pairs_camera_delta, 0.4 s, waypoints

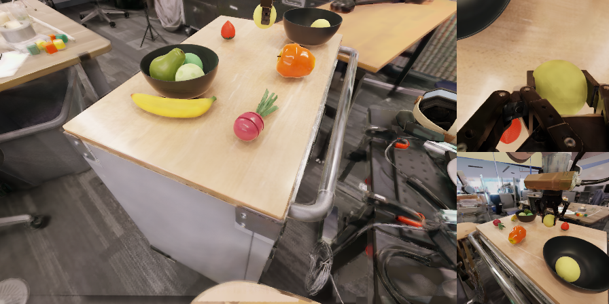R 101 -357 586, 0 68 74, -26 71 -65, 50. Camera 294, -1 -66 -75

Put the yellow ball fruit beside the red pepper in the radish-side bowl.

position x=+105 y=-73 z=+34 rotation rx=+1.0 ry=+0.1 rz=-1.0 grip=-40
